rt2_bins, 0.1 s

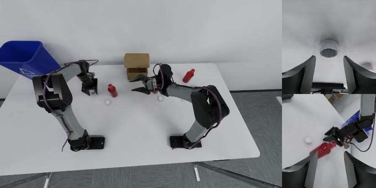R 302 30 220, -35 94 1, 67 24 70, 51. L 350 347 30, -5 -1 -100, 16 -99 0, 54. Camera -1 1 728, 44 -3 -90, -1 -100 3

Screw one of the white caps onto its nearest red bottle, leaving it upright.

0 128 128 128 128 128 128 108 128 128 127 128 128 128 97
